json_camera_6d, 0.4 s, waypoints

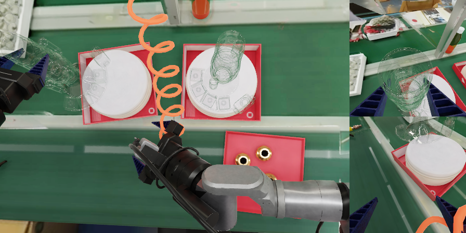R -82 66 743, -65 -33 68, 50 -87 5, 103. L -309 -135 597, 27 -77 57, 96 24 -13, 60. Camera 852, -10 -12 -99
{"right": {"position": [-0.082, 0.066, 0.743], "rotation": [-0.576, -0.372, -0.728, 0.497, -0.866, 0.049], "gripper": 0.103}, "left": {"position": [-0.309, -0.135, 0.597], "rotation": [0.039, -0.585, -0.810, 0.962, 0.240, -0.127], "gripper": 0.060}}

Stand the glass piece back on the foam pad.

{"right": {"position": [-0.082, 0.066, 0.743], "rotation": [-0.574, -0.377, -0.727, 0.506, -0.861, 0.047], "gripper": 0.103}, "left": {"position": [-0.214, -0.136, 0.594], "rotation": [0.085, -0.574, -0.814, 0.932, 0.336, -0.139], "gripper": 0.040}}
